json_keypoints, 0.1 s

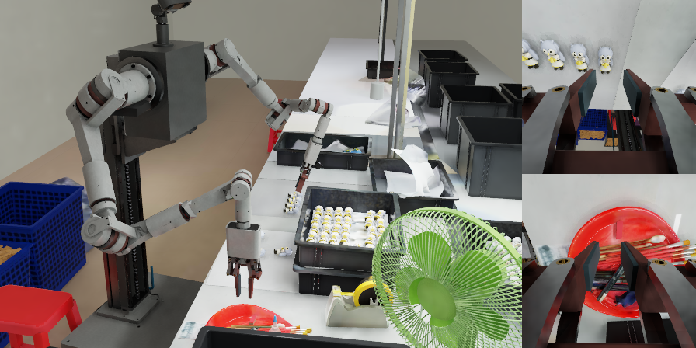R 446 -435 105, 0 0 -100, 99 11 0, 25. L 373 323 113, -29 -14 -94, 30 -95 5, 34. Camera 941 -1679 923, -32 88 -34, 94 34 0
{"right": {"points": [445.2, -435.6, 224.6, 423.2, -437.7, 104.6, 467.9, -432.8, 104.7]}, "left": {"points": [407.9, 340.1, 226.7, 380.5, 297.2, 114.8, 364.6, 348.3, 111.9]}}

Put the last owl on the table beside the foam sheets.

{"done": true}
